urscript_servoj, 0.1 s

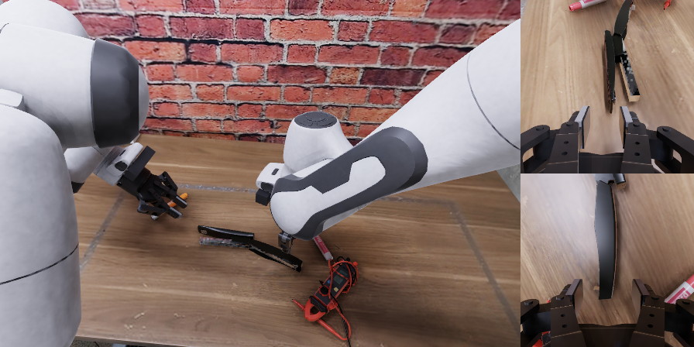R joints -31 8 58 -144 -11 148 -76, 411 -29 105, 0 2 -100, 91 -40 -1, 45. L joints -3 32 24 -114 -54 100 110, 508 264 85, -14 -76 -63, -98 19 -2, 28. Camera -19 49 701, 74 0 -67, 3 -100 3
servoj([-0.5421, 0.1393, 1.0068, -2.5151, -0.1912, 2.5891, -1.3181]) # right
rq_move(120) # right
servoj([-0.0545, 0.5597, 0.4205, -1.9916, -0.9510, 1.7370, 1.9166]) # left
rq_move(172) # left

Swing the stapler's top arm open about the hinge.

servoj([-0.5536, 0.1021, 1.0214, -2.5269, -0.1604, 2.5747, -1.3368]) # right
servoj([-0.0600, 0.5415, 0.4282, -1.9945, -0.9228, 1.7311, 1.8948]) # left
